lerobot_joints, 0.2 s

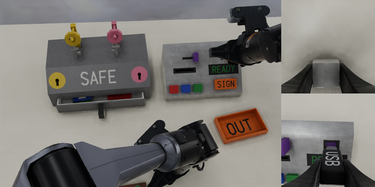R joints 4 109 -77 -9 30 16, 473 -210 142, 56 3 -83, 3 -100 -1, 27. L joints -63 127 -86 13 58 -112, 240 -35 15, 15 14 -98, 71 -71 1, 32. Camera -16 37 729, 55 -2 -84, -4 -100 0
{"right_j1.pos": 4.2, "right_j2.pos": 109.0, "right_j3.pos": -76.6, "right_j4.pos": -8.7, "right_j5.pos": 30.0, "right_j6.pos": 15.7, "right_grip.pos": 27, "left_j1.pos": -63.3, "left_j2.pos": 126.9, "left_j3.pos": -85.8, "left_j4.pos": 13.0, "left_j5.pos": 58.1, "left_j6.pos": -112.2, "left_grip.pos": 33}

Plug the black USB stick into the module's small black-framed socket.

{"right_j1.pos": 4.2, "right_j2.pos": 109.0, "right_j3.pos": -76.6, "right_j4.pos": -8.7, "right_j5.pos": 30.0, "right_j6.pos": 15.7, "right_grip.pos": 0, "left_j1.pos": -63.3, "left_j2.pos": 126.9, "left_j3.pos": -85.8, "left_j4.pos": 13.0, "left_j5.pos": 58.2, "left_j6.pos": -112.2, "left_grip.pos": 45}
